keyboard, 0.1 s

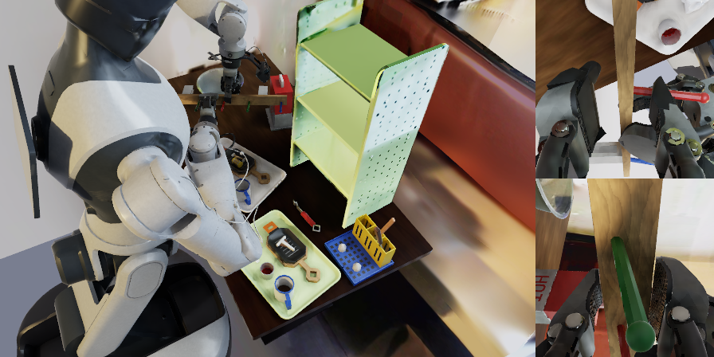R -186 841 1045, -3 4 100, -3 -100 4, 36. L -124 824 1044, -11 99 -6, -5 -6 -100, 33. Camera 1077, 0 76 65, 100 0 0

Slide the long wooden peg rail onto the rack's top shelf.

R> x36 L> d2 r11
